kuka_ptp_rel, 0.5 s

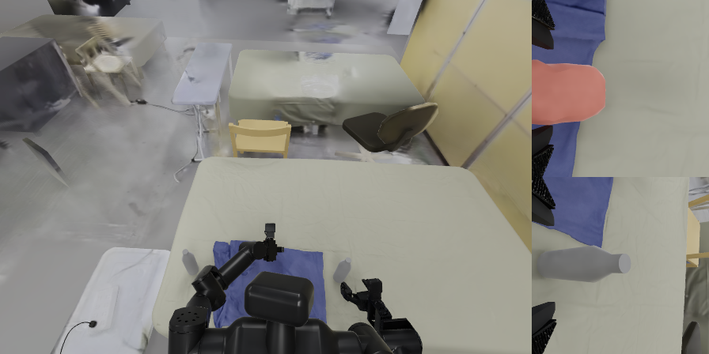R joints 46 -28 -24 -133 -33 30 6, 353 -359 169, 83 13 -54, 16 -99 0, 82. L joints -45 8 -55 -60 82 36 55, 557 23 41, 47 2 -88, 3 -100 -1, 82. Camera -118 47 1339, 68 0 -73, 2 -100 2

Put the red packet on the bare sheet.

R: GRIP(82.4)
L: PTP_REL {A1 -1.97, A2 -0.70, A3 -3.46, A4 4.10, A5 1.44, A6 -2.21, A7 -3.01}
L: GRIP(67.2)
